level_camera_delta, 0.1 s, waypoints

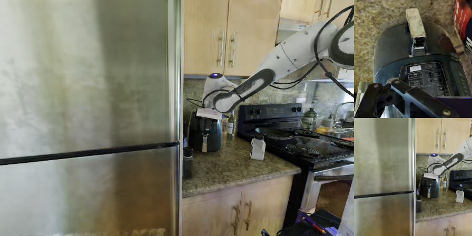R 185 224 850, -2 86 51, -97 -14 20, 87. Camera 487, 0 21 98, 100 0 0

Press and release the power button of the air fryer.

done
